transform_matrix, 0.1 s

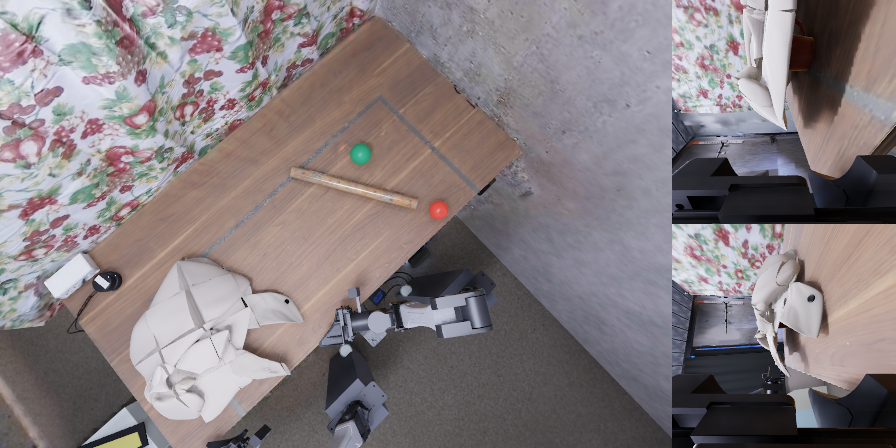R 226 170 89, 56 81 -17, -8 -15 -99, 67. L 244 620 81, 97 21 -14, -13 -9 -99, 59. Camera 312 47 1230, 13 -12 -98, -69 -73 0
right matrix: 0.827 -0.077 0.557 0.226 -0.562 -0.151 0.814 0.170 0.022 -0.986 -0.168 0.089; gripper: 0.067
left matrix: 0.225 -0.125 0.966 0.244 -0.973 -0.088 0.215 0.620 0.058 -0.988 -0.141 0.081; gripper: 0.059

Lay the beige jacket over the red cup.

right matrix: 0.739 -0.080 0.669 0.216 -0.674 -0.100 0.732 0.193 0.008 -0.992 -0.128 0.090
left matrix: 0.222 -0.126 0.967 0.244 -0.973 -0.088 0.212 0.620 0.058 -0.988 -0.142 0.081; gripper: 0.060
